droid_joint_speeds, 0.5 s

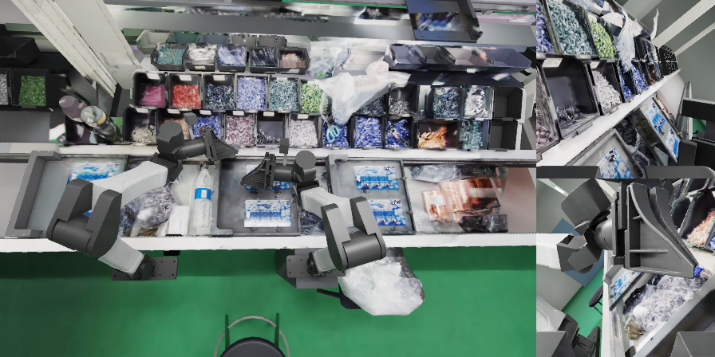R joints 14 96 31 57 -69 42, 258 -40 238, 12 99 -5, 64 -12 -76, 24. L joints -20 104 52 36 48 -37, 358 -2 239, 35 -92 -19, -56 -36 74, 3. Camera 36 -67 956, 31 -6 -95, -1 -100 6

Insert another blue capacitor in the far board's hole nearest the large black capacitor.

[0.04, 0.01, -0.05, 0.19, -0.04, 0.04, 0.68, 0.00, -0.08, -0.37, 0.53, 0.43, -0.13, 1.00]
